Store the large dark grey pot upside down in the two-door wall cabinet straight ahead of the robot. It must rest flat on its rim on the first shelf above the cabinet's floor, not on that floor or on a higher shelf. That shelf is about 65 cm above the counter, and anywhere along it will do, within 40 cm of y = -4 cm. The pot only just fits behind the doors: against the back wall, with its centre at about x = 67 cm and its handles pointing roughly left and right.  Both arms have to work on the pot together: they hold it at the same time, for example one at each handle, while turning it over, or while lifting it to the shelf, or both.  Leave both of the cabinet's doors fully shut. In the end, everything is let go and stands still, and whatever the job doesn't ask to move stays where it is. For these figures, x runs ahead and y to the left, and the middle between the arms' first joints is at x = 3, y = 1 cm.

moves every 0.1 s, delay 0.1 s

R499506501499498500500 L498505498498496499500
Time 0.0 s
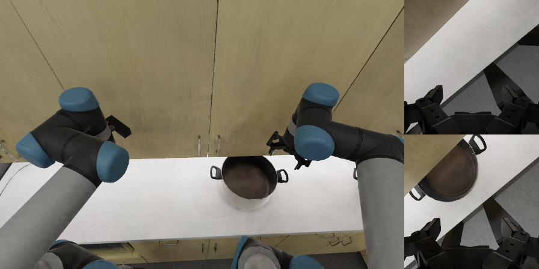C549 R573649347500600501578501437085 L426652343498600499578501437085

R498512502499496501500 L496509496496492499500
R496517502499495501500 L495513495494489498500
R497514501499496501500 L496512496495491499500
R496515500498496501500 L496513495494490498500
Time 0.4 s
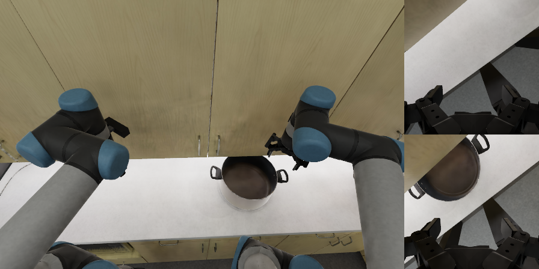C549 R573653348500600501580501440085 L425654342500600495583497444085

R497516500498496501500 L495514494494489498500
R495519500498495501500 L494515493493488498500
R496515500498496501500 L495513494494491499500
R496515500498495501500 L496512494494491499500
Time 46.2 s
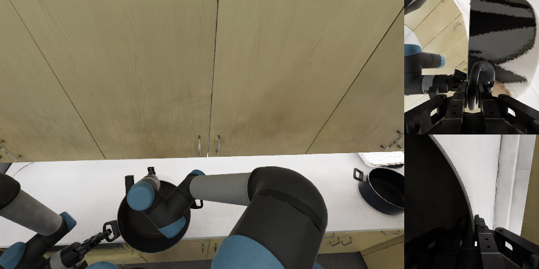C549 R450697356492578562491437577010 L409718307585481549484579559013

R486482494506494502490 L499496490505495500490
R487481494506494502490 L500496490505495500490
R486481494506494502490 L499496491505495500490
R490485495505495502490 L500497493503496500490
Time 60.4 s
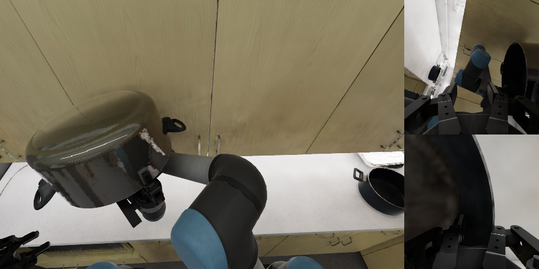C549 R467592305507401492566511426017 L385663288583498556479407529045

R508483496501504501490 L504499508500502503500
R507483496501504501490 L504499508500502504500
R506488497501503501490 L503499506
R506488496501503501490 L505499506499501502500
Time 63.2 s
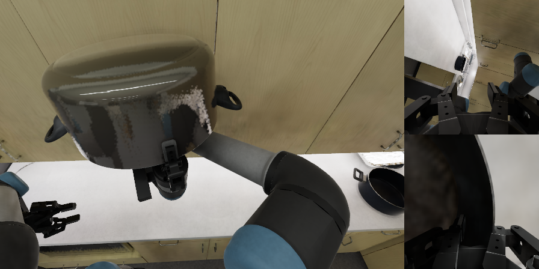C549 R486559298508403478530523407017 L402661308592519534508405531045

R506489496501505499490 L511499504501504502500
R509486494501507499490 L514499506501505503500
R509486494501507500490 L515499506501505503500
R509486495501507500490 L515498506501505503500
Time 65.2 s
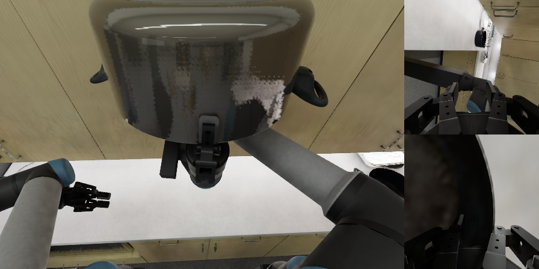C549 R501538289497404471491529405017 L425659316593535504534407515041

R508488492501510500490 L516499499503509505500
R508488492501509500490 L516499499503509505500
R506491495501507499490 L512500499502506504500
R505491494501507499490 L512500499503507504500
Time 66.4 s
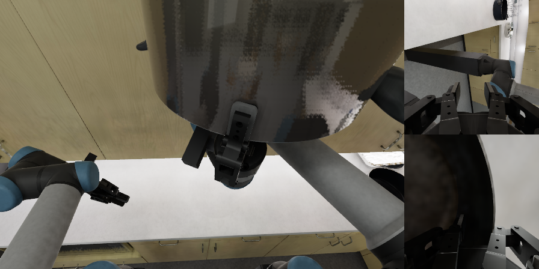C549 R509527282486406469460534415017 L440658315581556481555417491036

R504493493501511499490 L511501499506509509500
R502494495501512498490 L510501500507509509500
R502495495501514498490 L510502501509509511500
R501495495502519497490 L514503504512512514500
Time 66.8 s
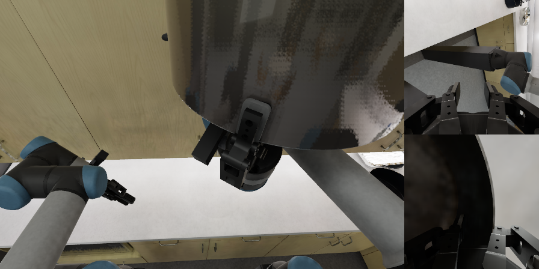C549 R511525279480407470447536423017 L444659315570567477563426477036

R500497496502518497490 L513503506513510514500
R498499500502517497490 L512503509512508512500
R498500502502516497490 L511502510513506511500
R497501504501513498490 L510502510510505509500
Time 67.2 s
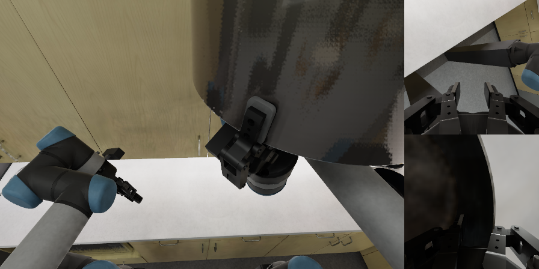C549 R511523278470409472433541438017 L448660318555581481571443459036

R497503505500512498490 L510501510510504508500
R496504507500511498490 L510501511509503507500
R496505508501512497490 L510500512510502506500
R496504507501510497490 L509501510508502505500
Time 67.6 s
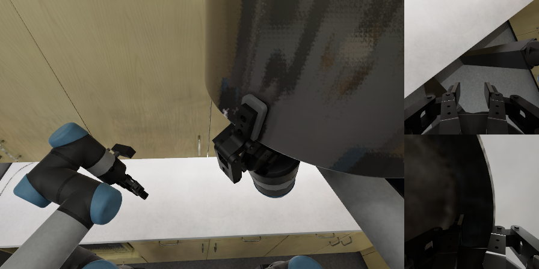C549 R510524279465410475425543450017 L452660322545589489574456449036

R496504508500509497490 L509501510508501504500
R496505510500509498490 L510501511508501504500
R496506512500510498490 L510500512509500504500
R496507511500510498490 L511500512508500504500
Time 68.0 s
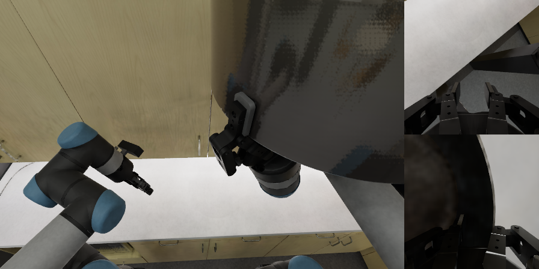C549 R509526282459411478421546460017 L455660327540592498575466444036

R497506510499508498490 L508500509507500503500
R497506510499507498490 L509501509506500502500
R497506512500507497490 L509501510506500502500
R496508513500508497490 L512500512507499502500
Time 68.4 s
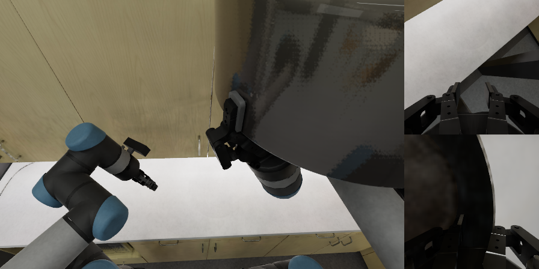C549 R508528285456412482418548469017 L458660331536593506577474441036

R497508514500509497490 L512500512507499502500
R497508513500509498490 L512501511507499502500
R498505509499506498490 L507501507505499501500
R498506510499505498490 L507501507505499501500
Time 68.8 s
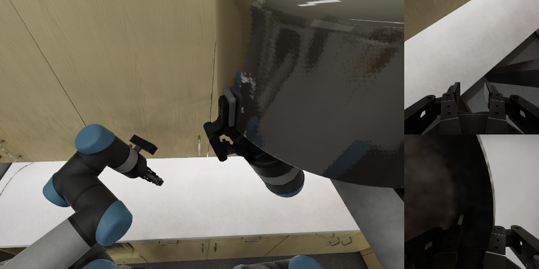C549 R507530289451414486416551478017 L462660335534593515578482440036

R498508513499506498490 L508501508505498501500
R498510517500508498490 L512501511506498501500
R498510517499508498490 L512501511506498501500
R498510517499508497490 L512501511507498501500
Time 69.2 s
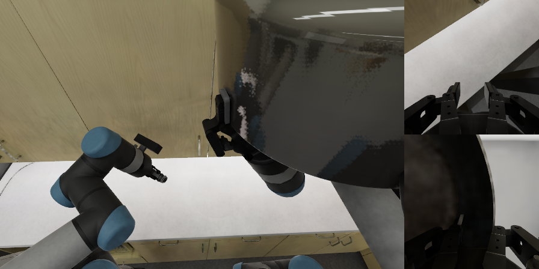C549 R507533292449415490416552485017 L465660339532592522579487441036

R499508513499506498490 L509501508505498501500
R499508513499506498490 L509502507504498500500
R500509513499505498490 L509501507504498500500
R500511517499507498490 L511501509505498500500
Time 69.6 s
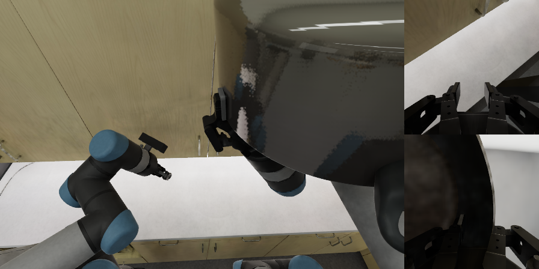C549 R507535296446416494416554492017 L469660342531591529581491442036

R500511517499507498490 L511501509506497500500
R500511517499507498490 L510502509505497500500
R500511517499507497490 L511502509506497500500
R500508513499504498490 L507501506503499500500
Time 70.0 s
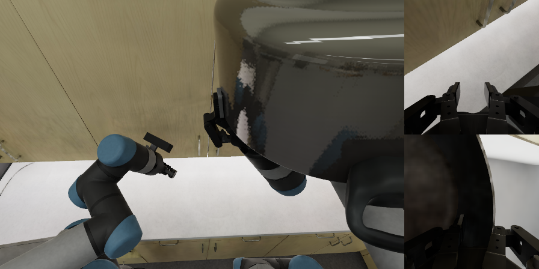C549 R507539301444417498417556499017 L473660346529588536583495444036

R500508513498504499490 L507501505503499500500
R501509514498504499490 L506501505503498500500
R501512517499506498490 L509501507505497500500
R502512517499507498490 L509501507505497499500
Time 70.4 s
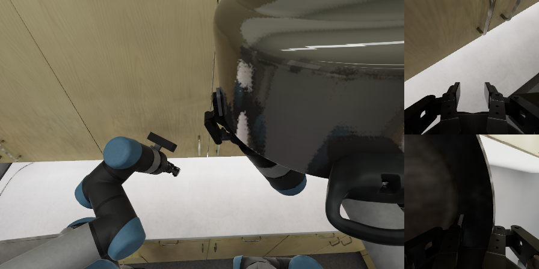C549 R507541305442418502419558504017 L475660348529587541584498446036

R501512516499507498490 L510502507505497499500
R502511516498506498490 L509502507505497499500
R501510515499505498490 L509502506504497500500
R502511516498505498490 L508502506504497500500
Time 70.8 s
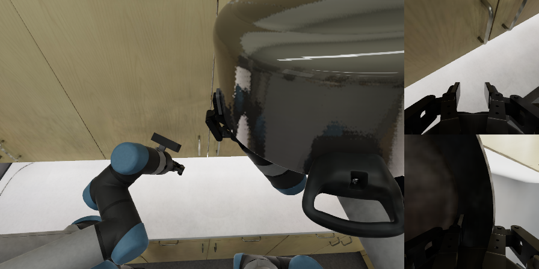C549 R507545310440420507421560511017 L479660351528583548586500449036

R503512515498506498490 L508502506504497500500
R503513516498506498490 L507501506504497499500
R503513515499506498490 L507501505504497499500
R503512515499505498490 L508502505504497499500
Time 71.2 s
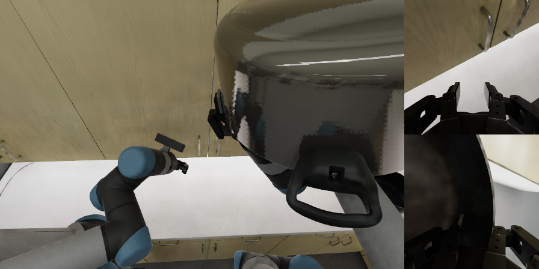C549 R508549314439421511423562516017 L481660353526581553588503453036

R504512515498505498490 L508502505505498499500
R503512515498506498490 L508502506504498499500
R502510512499504499490 L505502504503498500500
R503510512499504499490 L505502503503497500500
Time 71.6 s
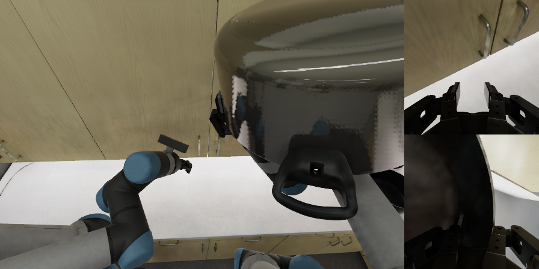C549 R509553319438423516426564520017 L484660355525577558590504456036

R504511512498504499490 L505501503503497499500
R505513514498506498490 L507501504504497498500
R504513514498505498490 L506501505504497499500
R505513514498505498490 L506501504504498499500
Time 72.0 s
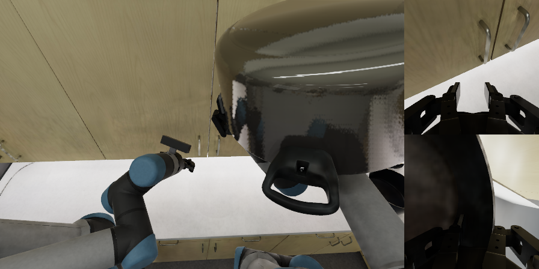C549 R510556322438424520428565524017 L486660357524574562591505459036

R504513514498505498490 L506501504504497499500
R505513514498505498490 L507502504504497499500
R503510511499504499490 L505502503503498499500
R504510510498504499490 L504501502503498499500
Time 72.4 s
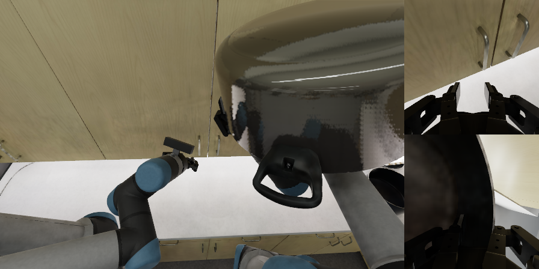C549 R512560326437426524431567528017 L488660359522571567593506463036

R505511511498504499490 L504501502503498499500
R506514513498505499490 L505501503504497499500
R506514513498505499490 L505501504504497498500
R505514512498505498490 L505500503504497498500
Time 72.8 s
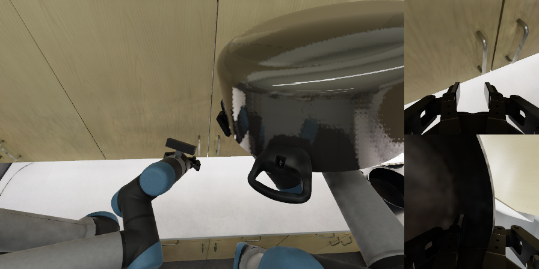C549 R513564330438427528434568531017 L490660360521567571594506466036

R506514512498504498490 L505500503504497498500
R506514512498505498490 L505500503504498499500
R505511510498504499490 L504501502503498499500
R505511509498504499490 L504501502503498499500
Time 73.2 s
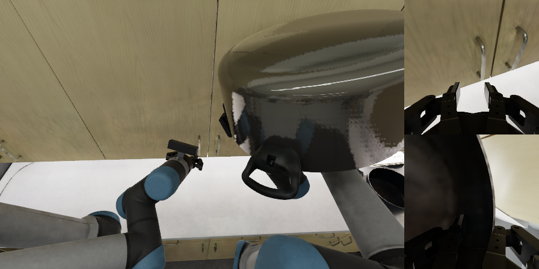C549 R515568333438429533438570534017 L491659361520563575595506469036

R505512509498503499490 L504500501503498498500
R506514511498504499490 L504500502504498498500
R506514512498505499490 L504499502504497498500
R507514512498505499490 L505500502504497498500
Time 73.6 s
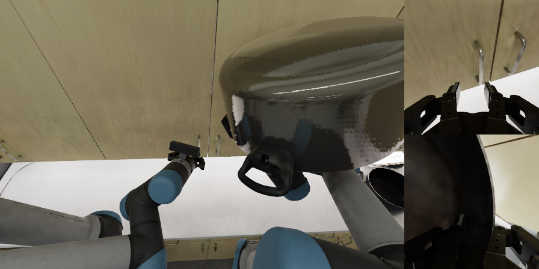C549 R517572336438430537440572536017 L493659362520559578596505472036

R507515511497505499490 L505499502504497498500
R507514510497504499490 L505500501504498498500
R505512508498503499490 L503500501503498499500
R505510508498503499490 L503500500502498499500
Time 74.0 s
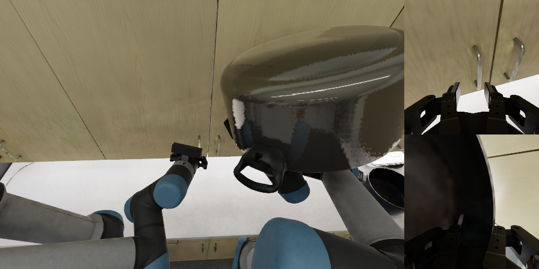C549 R519576339440432541444573538017 L494658363518555582597504476036

R505510507498503499490 L502499501502498498500
R505511507498503500490 L503498500503498498500
R504510506498503500490 L503498500503499498500
R504509506498503500490 L503499500502499499500
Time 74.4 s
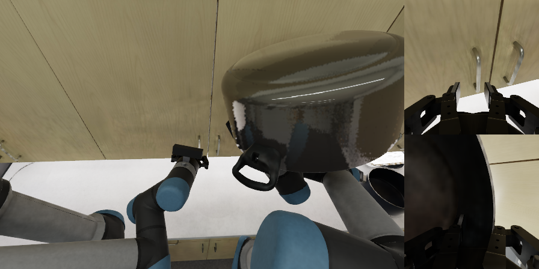C549 R521579341440433544446574540017 L495658363517552584598503478036

R504507505498502499490 L502500500502499499500
R504507505499502499490 L502500500
R503507504 L502499500502499499500
R503506504499502500490
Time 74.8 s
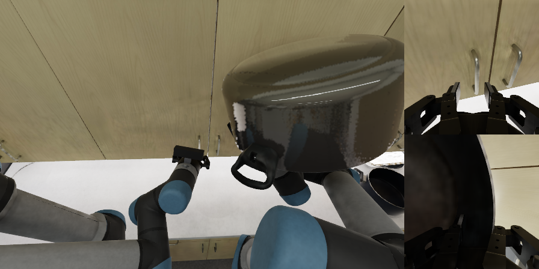C549 R522582342441434547448575541017 L496657363516549585598502480036

R503505504 L501499500502499498500
R503505504 L501500500
R502505504498501500490 L502500500
R502505503 L501500500501499500500
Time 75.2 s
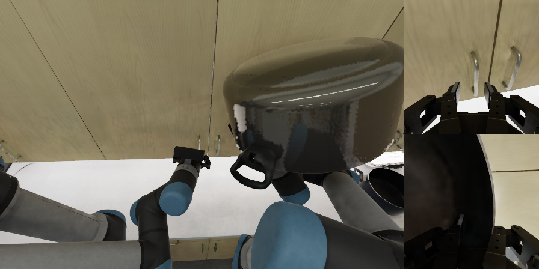C549 R522583343441434548449576541017 L496657364516547586598501481036

R502505503
R502504502499501500490 L501499500
R501504503
R501504503 L502500500501500499500
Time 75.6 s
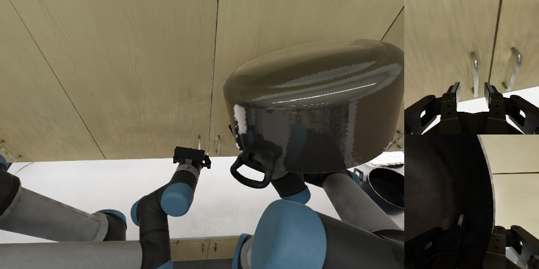C549 R523584344442435549450576541017 L497657364515547587598501482036

R501504503
R502504502499501500490
R502504503
R502504503 L501500499501499500500
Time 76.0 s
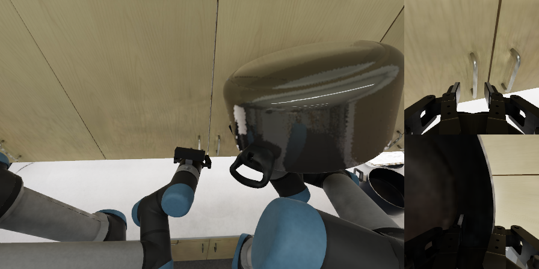C549 R523585344442435549451576542017 L497657364516546588598501482036

R501503503498501500490
R501503502 L501500500
R501503502 L500500500500500499500
R501503502
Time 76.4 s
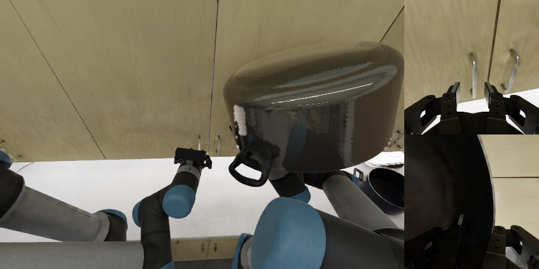C549 R524586345442436551452577542017 L497657364515545588599501483036

R501502502
R501502501
hold
hold
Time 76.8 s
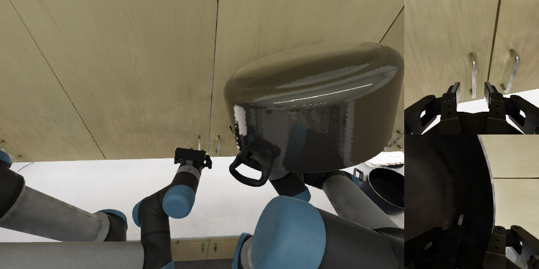C549 R524586345442436551452577542017 L497657364515545588599500483036

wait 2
L501501504
L502503507
L503504509
L503504508
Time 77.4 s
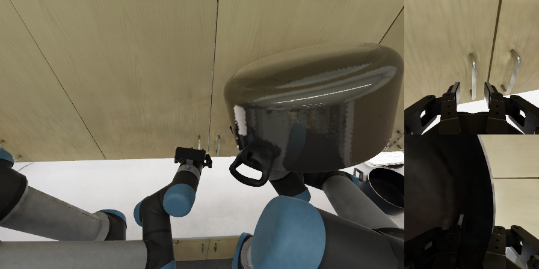C549 R524586345442436551451577541017 L498657365516545588598500483036

L503503508
L503503507
L503502506
L502501506501500500486
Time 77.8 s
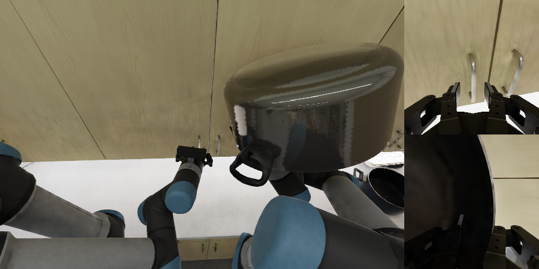C549 R524586345442436551451577541017 L498659367516545588598500483036

L502501506501500500486
L502501505500500500487
L501502504
L501501504
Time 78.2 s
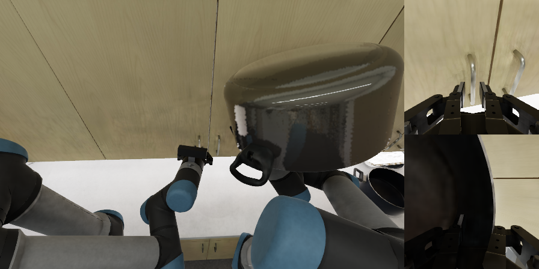C549 R524586345442436551451577541017 L499659369516544588598500483022

L501501505
L501501504
L501501504
L501500503
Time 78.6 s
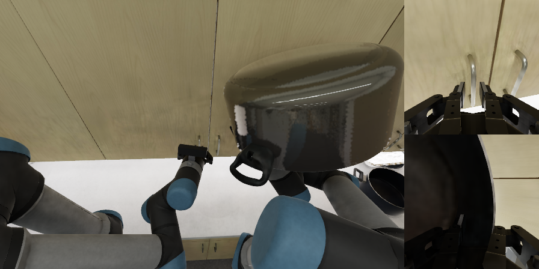C549 R524586345442436551451577541017 L499660370516545588598500483022

L501500504
L501500504
L501501504
L501501503
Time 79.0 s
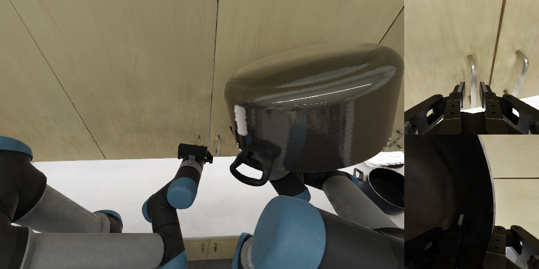C549 R524586345442436551451577541017 L499660371516545588598500483022

L502501503
L502501503
L501500504
L501500503
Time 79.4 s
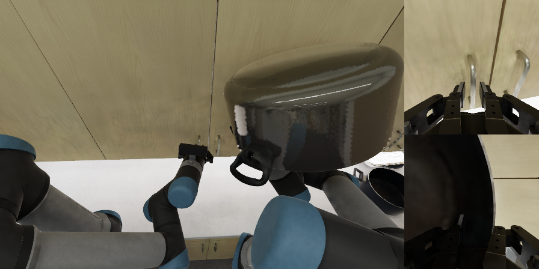C549 R524586345442436551451577541017 L499661372516545588598500483022

L501500503
hold
hold
hold
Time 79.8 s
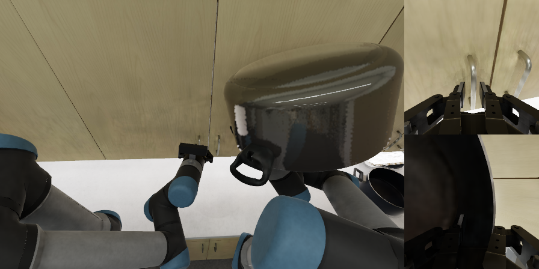C549 R524586345442436551451577541017 L499661372516545588598500483022

hold
L500499501500500500478
L500499500500500500478
L500500500500500500479
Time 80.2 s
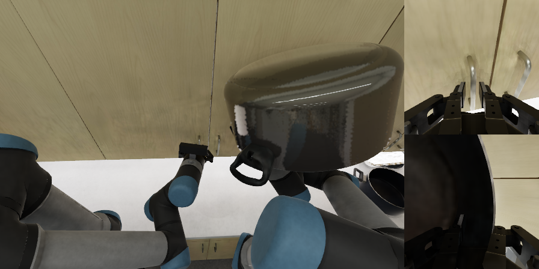C549 R524586345442436551451577541017 L500661373516545588598500482014

L500500500
hold
hold
L500500502500500500514
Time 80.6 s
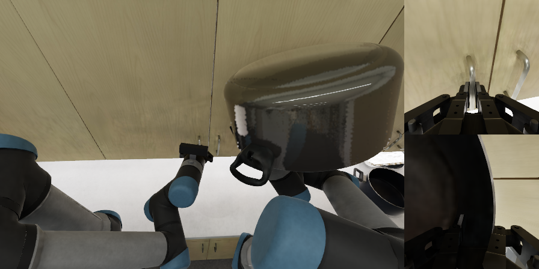C549 R524586345442436551451577541017 L500661372516545588598500482008

L500500502500500500492
L500500501499500500492
L500500499499500500484
L500500500499499500493
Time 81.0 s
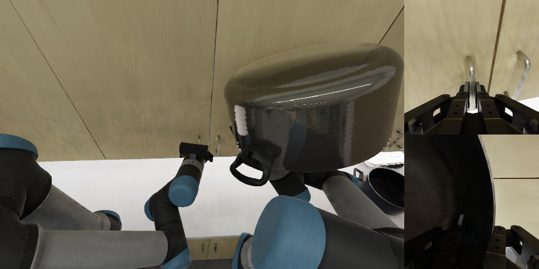C549 R524586345442436551451577541017 L500661373516545588598500482008

L500500501500499500492
L500500500500500500492
hold
L500500500
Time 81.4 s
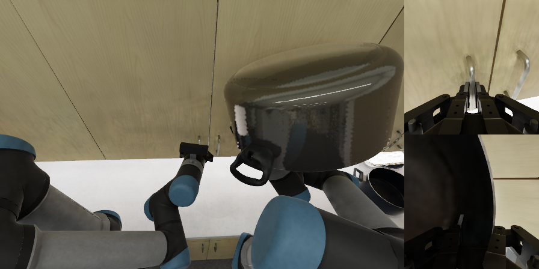C549 R524586345442436551451577541017 L500661373515545588598500483008

L499500498
L499500498
hold
L500500499
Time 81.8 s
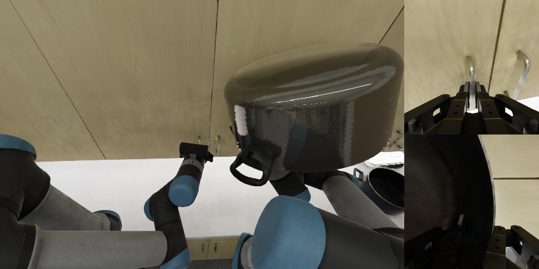C549 R524586345442436551451577541017 L500661372516545588598500483008

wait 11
L500500496499503501493
L499500492497507501493
L499500489496510501493
L499500489496510501493
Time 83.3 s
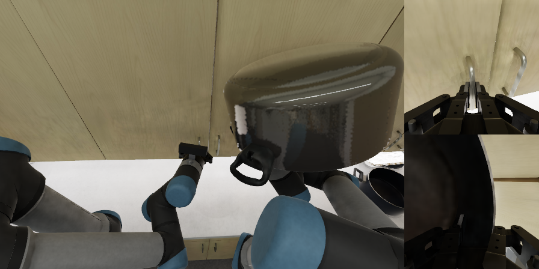C549 R524586345442436551451577541017 L500661370520547586597500478008

L499500489497509501493
L499500489497509501493
L498499489497509501493
L498499489497509502493
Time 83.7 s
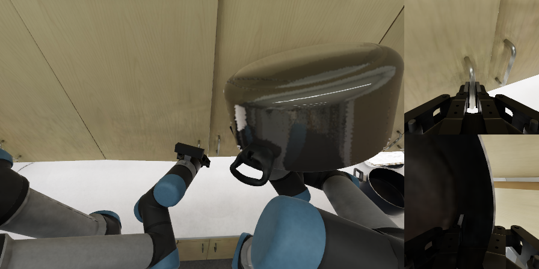C549 R524586345442436551451577541017 L500661366529551581594500466007

L499499493498506501493
L499499494499506501493
L498499493498507501493
L498499489498510501493
